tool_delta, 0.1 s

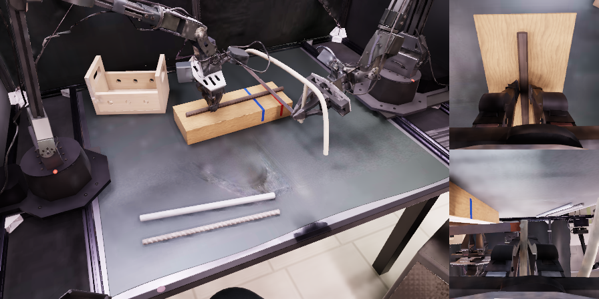R 173 506 670, -86 33 -40, 41 -4 -91, 3. L -39 532 748, 12 99 5, -38 0 92, 12. Camera 596, -1 68 73, 100 1 0

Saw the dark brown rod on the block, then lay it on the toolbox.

R495429495500500501497 L499501501500500499488
